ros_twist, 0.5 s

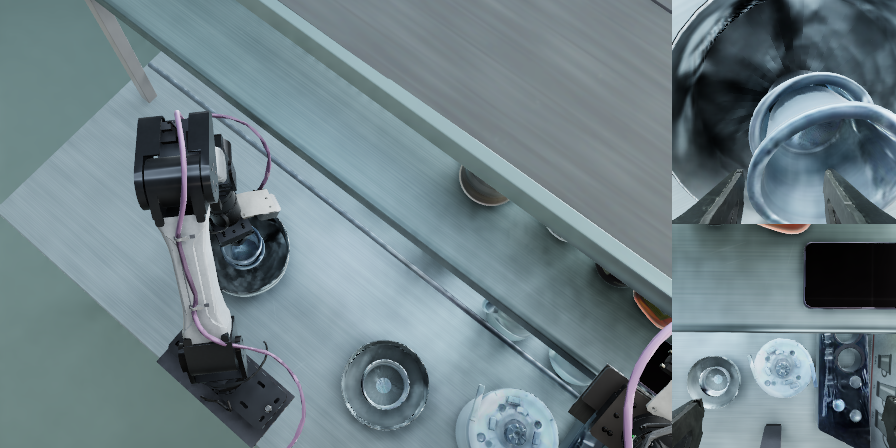R 275 -241 554, 44 0 -90, 3 -100 1, 90. L 201 403 108, -7 -9 -99, -42 -90 11, 41. Camera 44 13 1305, 24 20 -95, 64 -77 0

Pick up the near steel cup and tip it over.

right_twist: {linear: {x: 0.000, y: 0.000, z: 0.000}, angular: {x: 0.00, y: 0.00, z: 0.00}}
right_gripper: {position: 0.090}
left_twist: {linear: {x: 0.000, y: 0.000, z: -0.026}, angular: {x: 0.00, y: -0.01, z: 0.00}}
left_gripper: {position: 0.040}
